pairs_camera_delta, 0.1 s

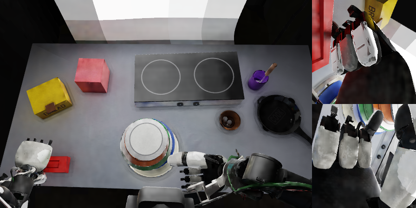R 46 154 631, -74 -53 41, -16 -45 -88, 22, tips 44 96 66, 46 47 71, 26 75 5, 39 74 -10, 51 73 -28. L -386 207 810, 3 38 92, 1 -93 38, 53, tips 17 -111 79, 18 -32 81, 18 -73 13, 35 -73 3, 51 -72 -7. Camera 870, -4 -36 -93

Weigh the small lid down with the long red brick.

R: position x=+0 y=+0 z=+0 grip=+6 thumb thumb_x=+0 thumb_y=+0 thumb_z=+0 index index_x=+0 index_y=+0 index_z=+0 | L: position x=-1 y=-5 z=-2 rotation rx=+0.9 ry=-0.1 rz=+0.0 grip=-43 thumb thumb_x=+0 thumb_y=+0 thumb_z=+0 middle middle_x=+0 middle_y=+0 middle_z=+0
